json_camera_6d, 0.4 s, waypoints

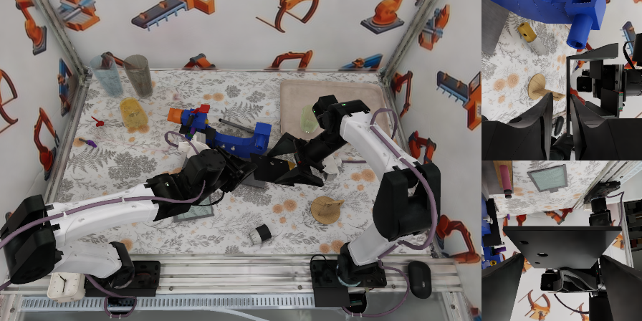R 95 19 865, -66 54 53, 13 77 -62, 86. L 20 19 844, 53 -40 75, 44 -62 -65, 19. Camera 954, 2 -49 -87
{"right": {"position": [0.095, 0.019, 0.865], "rotation": [0.742, 0.339, 0.578, 0.135, 0.769, -0.625], "gripper": 0.086}, "left": {"position": [0.020, 0.019, 0.844], "rotation": [-0.723, -0.673, 0.156, 0.440, -0.623, -0.647], "gripper": 0.019}}

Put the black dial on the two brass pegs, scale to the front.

{"right": {"position": [0.095, 0.019, 0.865], "rotation": [0.744, 0.339, 0.576, 0.133, 0.769, -0.625], "gripper": 0.045}, "left": {"position": [0.028, 0.006, 0.849], "rotation": [-0.719, -0.680, 0.147, 0.439, -0.607, -0.662], "gripper": 0.018}}
